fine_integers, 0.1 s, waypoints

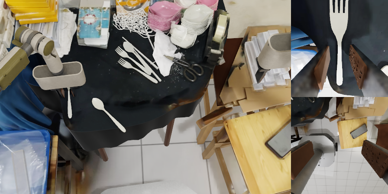R 430 -378 319, 1 1 -100, -2 -100 -1, 84. L 596 224 20, 0 1 -100, 0 -100 -1, 31. Camera 59 17 1119, 40 -5 -91, -13 -99 0
42985,-37805,31903,-31306,240,-93,8400,59560,22382,2008,-31364,-78,58,3075

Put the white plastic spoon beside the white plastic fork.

42995,-37791,31847,-31298,244,-78,8400,59523,22328,4815,-31386,-152,83,3014
